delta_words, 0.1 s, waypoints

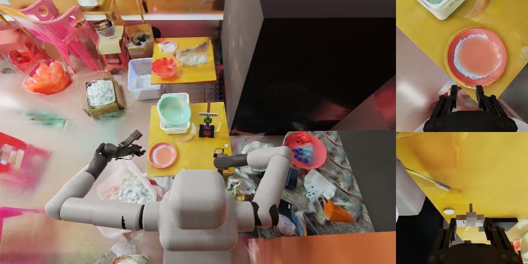R 148 1335 515, 3 87 50, -100 0 6, 43. L -342 1208 501, 41 82 41, 71 0 -70, 30. Camera 1414, 0 89 46, 100 0 0

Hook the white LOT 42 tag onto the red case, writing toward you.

R left 17 up 16 near 2 tipnear 3 cw 2 tipleft 8 close 11 L left 1 down 1 tipaway 0 close 1
